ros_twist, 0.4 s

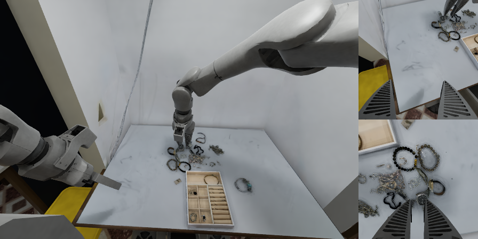R 341 -1 63, 26 -3 -97, 23 97 3, 31. L 62 274 145, 38 -14 -91, -35 -94 0, 119. Base. Camera -236 23 577, 85 0 -53, 1 -100 2

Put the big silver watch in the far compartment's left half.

right_twist: {linear: {x: 0.079, y: 0.021, z: 0.003}, angular: {x: -0.03, y: -0.04, z: 0.33}}
right_gripper: {position: 0.031}
left_twist: {linear: {x: 0.000, y: 0.000, z: 0.000}, angular: {x: 0.00, y: 0.00, z: 0.00}}
left_gripper: {position: 0.119}
cmd_vel: {linear: {x: 0.000, y: 0.000}, angular: {z: 0.000}}
